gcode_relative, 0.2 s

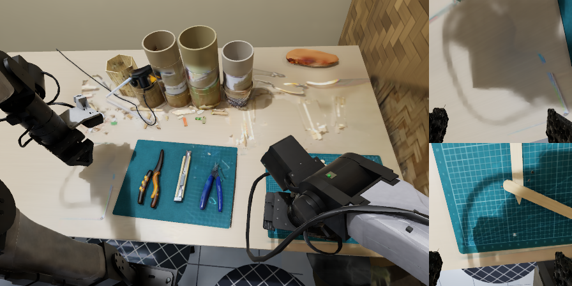R 165 -110 63, 7 -3 -100, -4 -100 2, 86. L 246 406 100, -4 5 -100, -41 -91 -3, 76. Camera 44 2 572, 49 14 -86, 15 -99 -8

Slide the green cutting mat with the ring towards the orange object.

T1 G91 G1 X-17.8 Y-44.6 Z-1.2 A0.0 B3.4 C0.3 S92.2
T2 G91 G1 X0.8 Y-24.4 Z-7.4 A3.7 B3.7 C-17.3 S57.3
